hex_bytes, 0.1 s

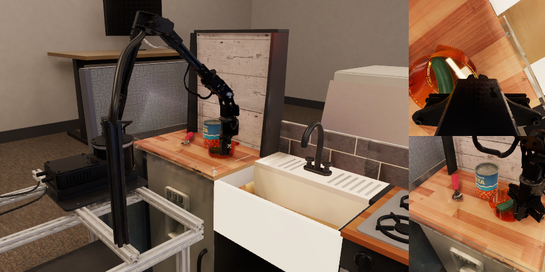R 59 319 909, 0 100 0, 18 0 -98, 5. Camera 346, 0 29 96, 100 0 0

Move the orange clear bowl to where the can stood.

8237FA797807818800FFF
